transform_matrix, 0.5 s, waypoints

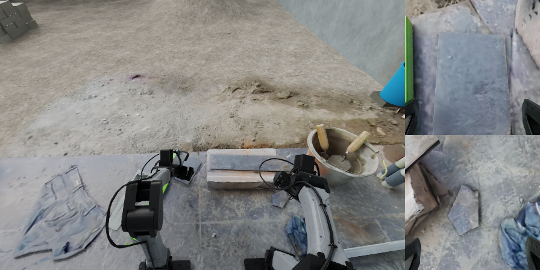R 248 -325 160, 28 -29 -91, -71 -71 0, 98. L 432 145 47, 52 -37 -77, -45 -89 12, 98. Camera -46 44 868, 66 0 -75, -2 -100 -2
right matrix: 0.648 -0.707 0.283 0.248 -0.645 -0.707 -0.288 -0.325 0.404 0.004 -0.915 0.160; gripper: 0.098
left matrix: 0.727 -0.449 0.520 0.432 -0.284 -0.886 -0.367 0.145 0.626 0.119 -0.771 0.047; gripper: 0.098

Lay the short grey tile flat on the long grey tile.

right matrix: 0.648 -0.707 0.283 0.248 -0.646 -0.707 -0.288 -0.325 0.404 0.004 -0.915 0.160
left matrix: 0.725 -0.456 0.516 0.447 -0.290 -0.882 -0.371 0.137 0.624 0.120 -0.772 0.017
